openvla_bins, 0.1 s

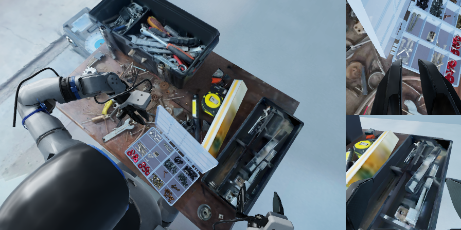R 234 208 497, 25 -79 56, 96 27 -5, 82. L -92 19 614, 54 66 52, -41 75 -52, 17. Camera 680, 0 -32 -95

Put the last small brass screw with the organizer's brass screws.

128 128 128 128 128 128 255 127 122 131 130 128 124 53
